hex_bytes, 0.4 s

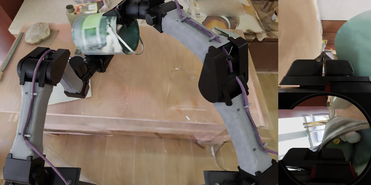R -120 422 566, -78 34 53, 31 94 -15, 6. L -146 657 578, 45 9 89, 5 -100 8, 0. Camera 759, -1 87 49, 100 1 0

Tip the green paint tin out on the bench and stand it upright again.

82E8548B291981C835FFF94E8C58A471D80C818FFF
